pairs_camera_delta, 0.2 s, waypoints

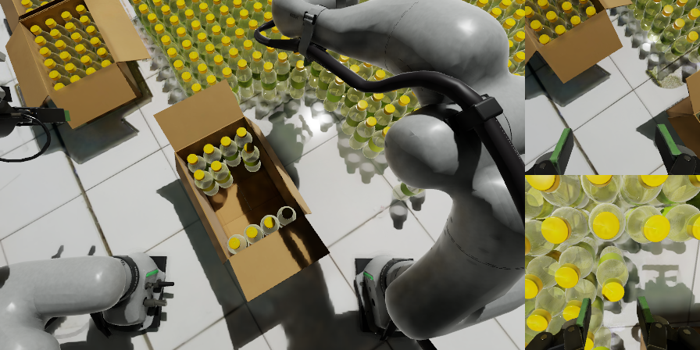R 122 -366 856, 4 29 96, 48 83 -27, 54. L -467 -127 607, 3 -21 98, 100 -1 -4, 91. Camera 929, -4 -28 -96

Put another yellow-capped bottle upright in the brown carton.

R: position x=-1 y=+3 z=+20 rotation rx=+0.1 ry=+0.0 rz=-0.1 grip=+1
